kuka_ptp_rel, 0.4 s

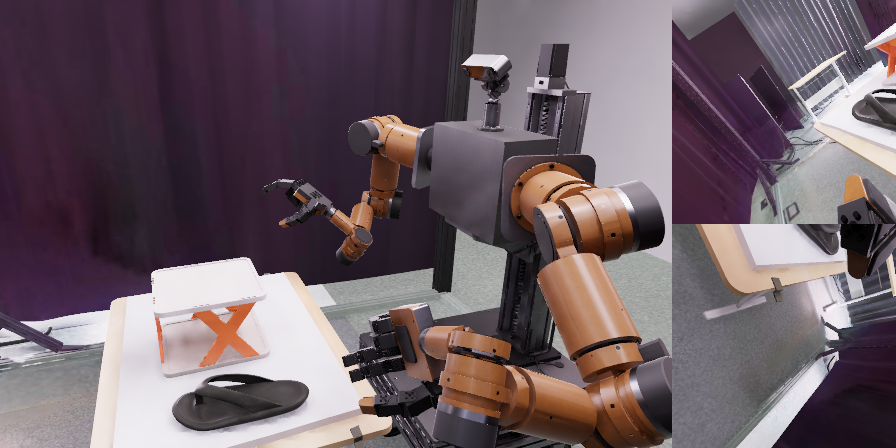R joints 90 -88 53 77 -117 -106 -67, 530 -484 173, 75 -5 -66, -26 89 -36, 115, tips -94 -59 160, -151 -178 143, -128 -201 141, -37 -90 42, -19 -109 35. L joints -76 -43 -140 98 -119 -108 -31, 586 446 151, 92 2 -40, 5 -100 6, 115, tips -95 59 160, -151 180 143, -127 202 141, -37 91 43, -18 109 36. Torso joints 333. Base. Camera 859 1121 729, -30 -89 -34, -95 32 0

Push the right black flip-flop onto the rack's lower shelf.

R: PTP_REL {A1 0.96, A2 2.60, A3 -0.62, A4 1.35, A5 -0.44, A6 4.15, A7 -2.69}
R: GRIP(114.2)
L: PTP_REL {A1 -2.50, A2 0.12, A3 2.44, A4 -0.22, A5 0.31, A6 1.41, A7 -1.52}
L: GRIP(114.4)
